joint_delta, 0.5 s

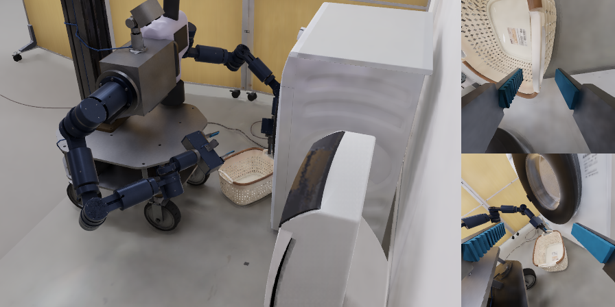R joints 132 -53 21 102 -69 12 -28, 382 -76 452, 34 93 -15, 76 -37 -53, 92. L joints 20 51 20 -52 42 -49 41, 481 342 167, 7 -52 -85, 49 76 -42, 44. Camera 917 -1474 1426, -28 78 -56, 94 34 0

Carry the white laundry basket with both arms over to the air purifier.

R500500500500500500500499 L508510501511494505506456
